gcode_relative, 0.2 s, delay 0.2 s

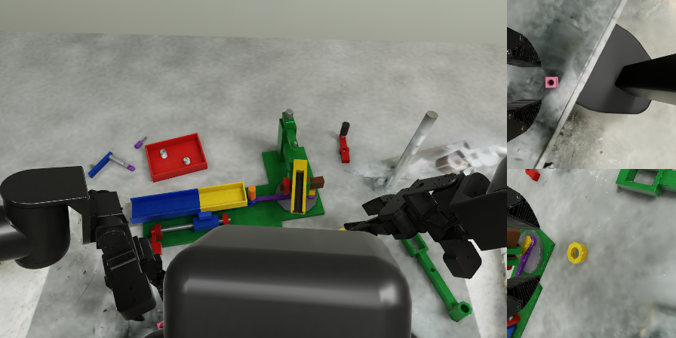R 384 -182 113, 36 39 -85, -73 68 0, 55. L 205 215 73, -24 -12 -96, -47 88 0, 40. Camera -20 18 833, 59 2 -81, 4 -100 0

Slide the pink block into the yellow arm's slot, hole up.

T1 G91 G1 X0.0 Y0.0 Z0.0 A0.0 B0.0 C0.0 S55.9
T2 G91 G1 X-10.0 Y-4.7 Z-19.4 A0.4 B0.1 C-0.2 S33.5
